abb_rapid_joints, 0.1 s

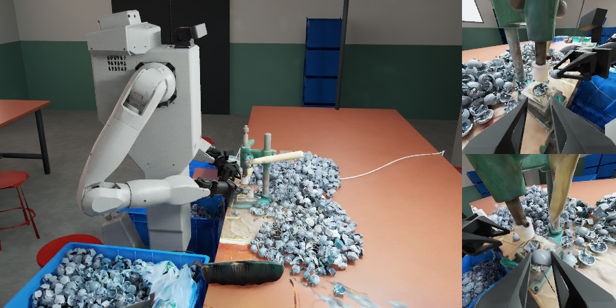R joints 30 -24 32 119 -10 -11 6, 306 50 100, 65 70 -30, 68 -71 -18, 34. L joints -45 25 2 -117 12 -12 40, 286 166 101, 61 -77 -19, -78 -62 0, 38. Camera 466 -1688 899, -10 93 -34, 99 11 0
T_ROB_R: MoveAbsJ [29.9,-23.5,31.7,119.3,-10.2,-10.9,6.4], vmax, fine, tool0;
T_ROB_R: g_MoveTo 34.5;
T_ROB_L: MoveAbsJ [-45.5,24.5,2.2,-117.0,12.0,-11.5,40.0], vmax, fine, tool0;
T_ROB_L: g_MoveTo 38.2;

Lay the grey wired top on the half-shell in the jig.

T_ROB_R: MoveAbsJ [28.2,-24.3,33.4,118.6,-10.8,-10.9,5.0], vmax, fine, tool0;
T_ROB_R: g_MoveTo 28.9;
T_ROB_L: g_MoveTo 39.6;
